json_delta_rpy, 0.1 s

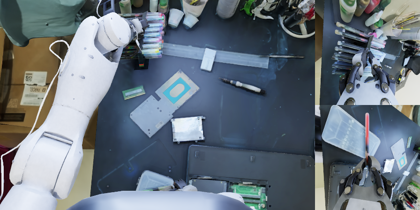R 214 -36 91, 24 47 -85, 91 20 37, 7. L 683 58 137, 55 -30 -78, 21 -85 48, 0. Camera 185 -5 1017, 28 1 -96, 4 -100 0

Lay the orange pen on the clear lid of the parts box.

{"right": {"position": {"x": -1.8, "y": 0.5, "z": -4.2}, "grip": 0.00}}
